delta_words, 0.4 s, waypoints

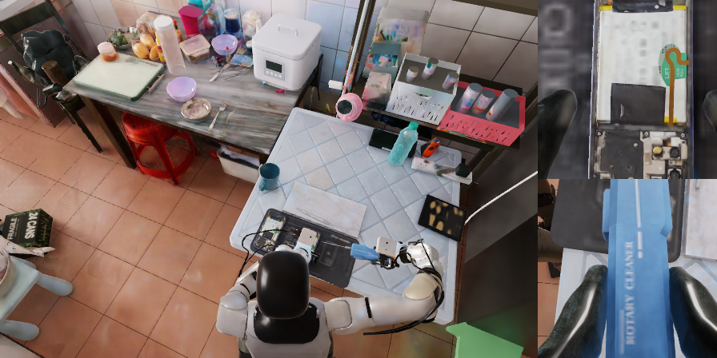R 323 1010 371, -55 78 30, 28 -17 94, 35. L 102 1109 433, 21 83 51, 92 1 -40, 82. Camera 1158, -2 83 55, 100 2 0

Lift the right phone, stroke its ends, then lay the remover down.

R right 0 tipaway 0 close 20 L down 16 near 1 tipaway 1 open 1
